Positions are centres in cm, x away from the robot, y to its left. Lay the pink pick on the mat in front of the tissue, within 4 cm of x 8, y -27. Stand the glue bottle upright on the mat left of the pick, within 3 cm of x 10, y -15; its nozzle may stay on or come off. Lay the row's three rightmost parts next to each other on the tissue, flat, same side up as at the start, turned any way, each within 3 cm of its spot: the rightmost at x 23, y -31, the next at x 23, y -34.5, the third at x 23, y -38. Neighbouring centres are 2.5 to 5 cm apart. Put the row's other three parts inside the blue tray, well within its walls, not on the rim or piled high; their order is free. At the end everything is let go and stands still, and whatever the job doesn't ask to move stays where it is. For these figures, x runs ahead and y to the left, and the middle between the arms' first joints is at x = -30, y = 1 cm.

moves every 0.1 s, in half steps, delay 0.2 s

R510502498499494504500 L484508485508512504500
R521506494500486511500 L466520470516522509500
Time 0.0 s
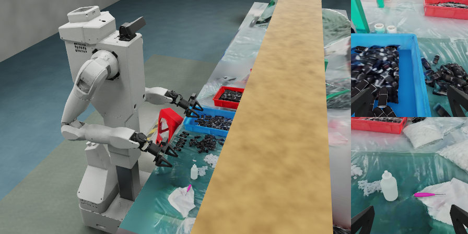C534 R502794571587538468468496405089e354781627 L545794685586539466465496406089e395781735

R529504492498482513495 L457528462523530511494
R533498486496482512500 L459532470525532510494
R532502488496482512495 L462534471523532511494
R528504490498480511500 L465530472523530511500
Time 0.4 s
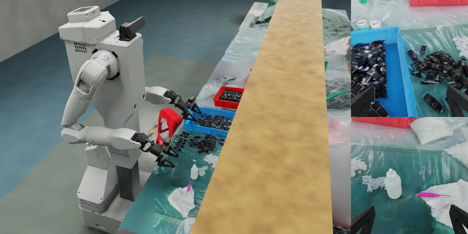C534 R506794571587545478478494403085e357782620 L538798677577547457449505414083e397780744

R526504489498482511500 L467528474525530510495
R526504489497482514500 L470526475525532510500
R526502490497482514495 L475522479524532508500
R524500491497480514495 L478522480524530508500
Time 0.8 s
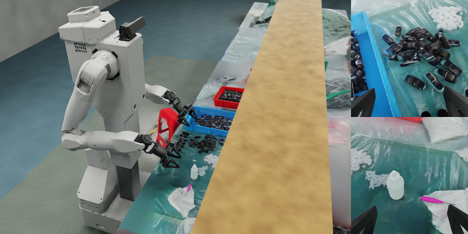C534 R511796570584553490493492401082e361784605 L529805670560562449428513432078e408778759

R521502488496482512500 L479522482522530509500
R521504488496482512500 L481520483523532511500
R520504491498482513500 L485520488524530508500
R519504489498482513500 L490518491526530508500
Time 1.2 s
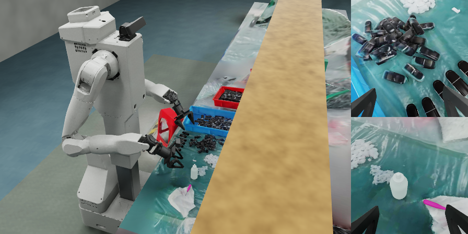C534 R514796570581559499505491401078e366783593 L523808665545572447415516450078e421777768

R518502485496482512500 L490516491526530508500
R517504488496482512500e526474412 L495514491524530508500
R513504489497482514500e526472412 L503512497524528506500e603480520
R512502485497484514500 L506510500523528504500e564500490
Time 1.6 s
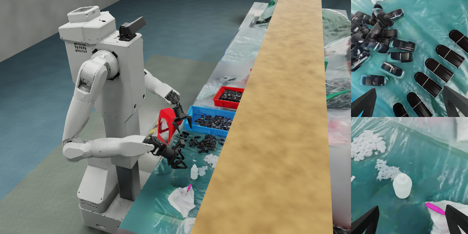C534 R517797571575566510519493402078e370780579 L517812661528582451405516474078e438774775

R510498481495492508500 L509504501516516503500
R510500486496490508500 L504504494512514504500
R506504494497486510500 L485512488514520510500
R505508492497490510500 L499508498515516505500e540500488
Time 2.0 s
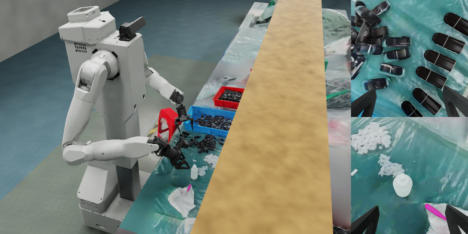C534 R519796570569570516529494405078e374776567 L517814660518589458402516492078e450773775

R507502483496490508500e521468439 L523498504517516500500
R508500487497486510500e525460429 L504506499520524508500
R505502483495482515500 L494508496523532511500
R509498478494484513500 L514502503526532508500
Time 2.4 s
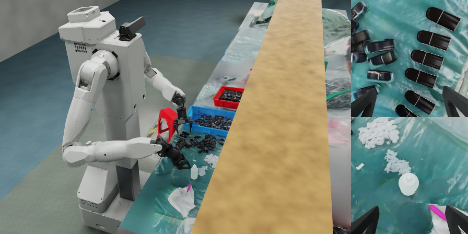C534 R519799573560576526541498409078e378771557 L513816659504594467401508512078e462772772

R510496480496484512500 L523496504525532506500e583486470
R507498483496482512500 L518496504529536509500e578490463
R505498483496490508500 L518496498516520503500
R507494478 L512494491
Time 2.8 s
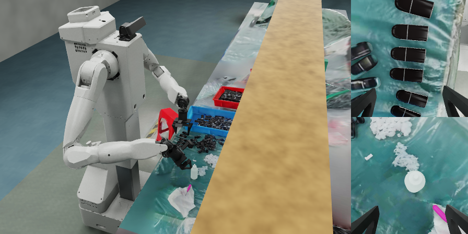C534 R519799572550581532552502415078e383765548 L515817661494599485406500533078e474769770

R505496485 L506498500
R504502492
R502504493
R502502493
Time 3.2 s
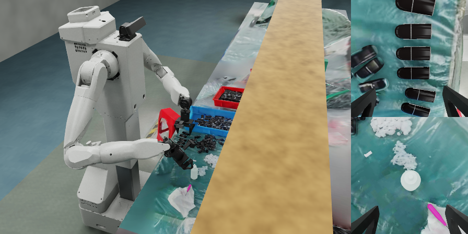C534 R520797570550581531552500415078e385763545 L516816659494599485406500535078e478768768

R501500496
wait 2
R513522506 L494518502
R524546513 L491534503
R529560521 L484546504
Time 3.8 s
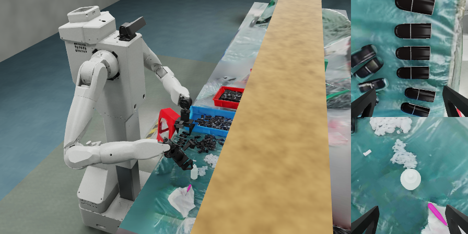C534 R520799569550582530552499415078e386764546 L516816659495599485406500534078e477769768

R533554526 L482546504499500504500e454526491
R537548521 L486538497e456528484
R536544517 L489532493
R531536516 L487528492
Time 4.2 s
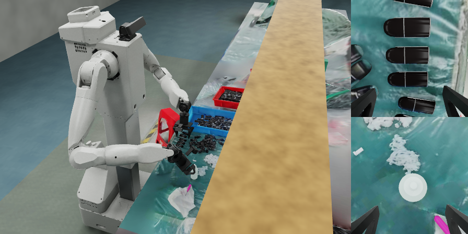C534 R526813573549582530552500415078e391768550 L514825661493599485406499534078e472772767

R526528514e522508507 L500516494
R518516508e515500499 L503510497e476516485
R510502503499500498495 L504506499499500498495e478514487
R504496499499500498495 L494504496500500500495
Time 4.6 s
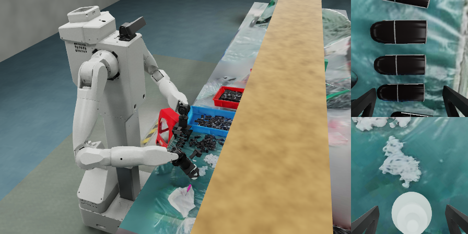C534 R530819576549582530552500415077e394770553 L514828660494599485406500534077e468774765

R502496499499500498490 L487504494499500503490
R501498502500500500490 L492504496499500503490
R501498502500500500490 L495504498501500502490
R500498500500500500490 L499502498500500500490
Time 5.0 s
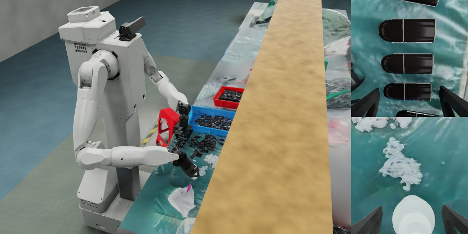C534 R530819576549582529552499415063e395770553 L513828660493599485406499534063e467775764

R500498500500500500490 L499502498499500498490
R500500500500500500490 L502502499499500498490
R500500500500500500490 L500502500500500500490
R500500500500500500490 L502502499500500500490
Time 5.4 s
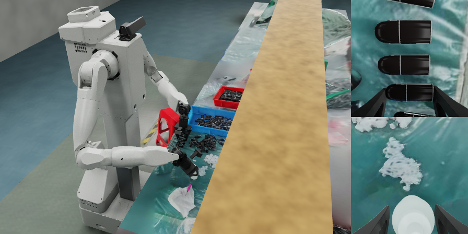C534 R530819576549582529552499415047e395770553 L513828660493599484406499534052e467775764

R500500500500500500490 L502502499500500500495
R500500500500500500490 L502502499500500500495
R500500500500500500490 L502502499500500500495
R500500500500500500495 L502502499500500500505
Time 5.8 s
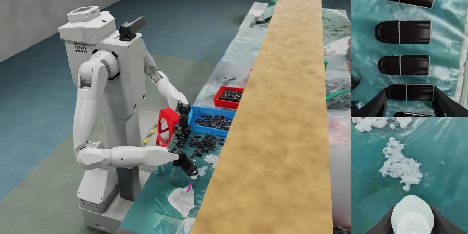C534 R530819576549582529552499415039e395770553 L513828660493599484406499534051e467775764

R500500500500500500495
R500474500500500500495 L502476499
R500450500500500500505 L502452499
R503456501 L501460502
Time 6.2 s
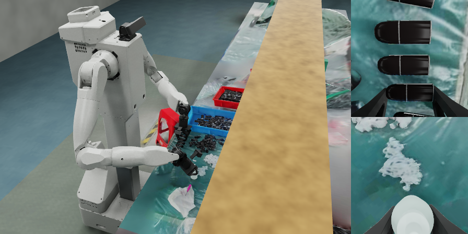C534 R530817576549582529551500414039e395770552 L512827660492599485406498534051e467775764

R505478496 L506474500
L507490502
L503494501
L501494502
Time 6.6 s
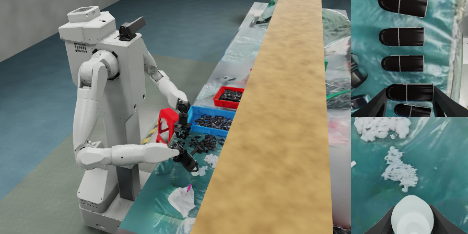C534 R531812576550582529551499414039e395769551 L512823659493598484406499535051e469774765

L501496502
hold
hold
hold
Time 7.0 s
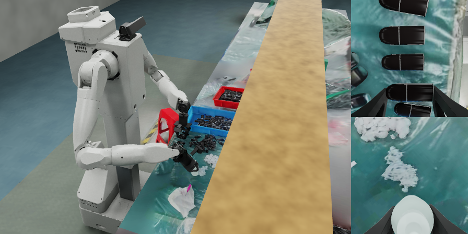C534 R531812576550582529552499414039e395769551 L512823659492598484406498535051e469774765

R481488513 L520484503
R464478524 L541472507502498499500
R448480534 L562460512
R439498537 L569456513499496496500
R435508538 L564462517
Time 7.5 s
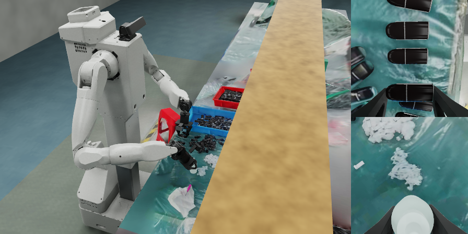C534 R525808580551581529552498414039e389769551 L520817661493599485406498533051e473772765

R434508541 L558466519500496500500
R436504540e442488500 L559468523
R437504538e444484497 L563470526499498498500
R438506533 L564474530501498497500
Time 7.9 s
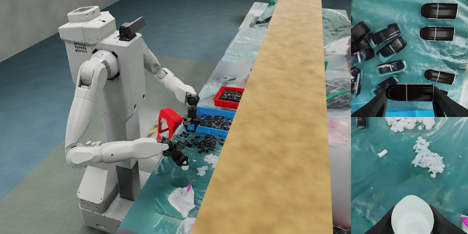C534 R513809587550581530552499414039e379768553 L531811665493599484405499530051e479769766

R438510535 L560478531502496499500
R446528534 L561482533e534468518
R453542530 L562486535499498498500e533466522
R476540515e477492502 L569490543501496497500
